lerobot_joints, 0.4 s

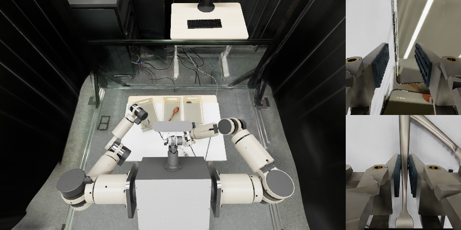R joints 39 115 123 61 -93 31 73, 350 -47 52, 30 16 -94, 49 -87 1, 9. L joints -23 108 -53 -46 -34 98 -150, 495 184 101, 9 -19 -98, 96 29 4, 31. Camera -92 -6 1303, 48 1 -87, 0 -100 -1
{"right_j1.pos": 39.3, "right_j2.pos": 115.3, "right_j3.pos": 122.9, "right_j4.pos": 61.3, "right_j5.pos": -93.0, "right_j6.pos": 30.7, "right_j7.pos": 72.6, "right_grip.pos": 11, "left_j1.pos": -23.0, "left_j2.pos": 108.3, "left_j3.pos": -52.7, "left_j4.pos": -46.5, "left_j5.pos": -33.8, "left_j6.pos": 97.9, "left_j7.pos": -149.5, "left_grip.pos": 41}

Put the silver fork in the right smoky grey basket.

{"right_j1.pos": 40.7, "right_j2.pos": 114.2, "right_j3.pos": 125.8, "right_j4.pos": 63.1, "right_j5.pos": -94.0, "right_j6.pos": 32.3, "right_j7.pos": 72.7, "right_grip.pos": 0, "left_j1.pos": -23.0, "left_j2.pos": 108.3, "left_j3.pos": -52.7, "left_j4.pos": -46.5, "left_j5.pos": -33.8, "left_j6.pos": 97.9, "left_j7.pos": -149.5, "left_grip.pos": 43}
